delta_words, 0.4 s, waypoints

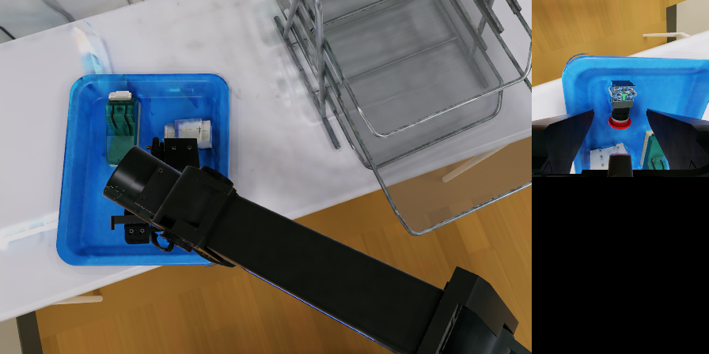R -123 680 97, -24 96 11, -97 -24 -7, 66. L -197 500 -98, -32 15 94, -95 3 -32, 86. Camera 749, 0 97 23, 100 0 0

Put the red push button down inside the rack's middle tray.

R left 14 down 41 away 4 tipaway 0 open 1
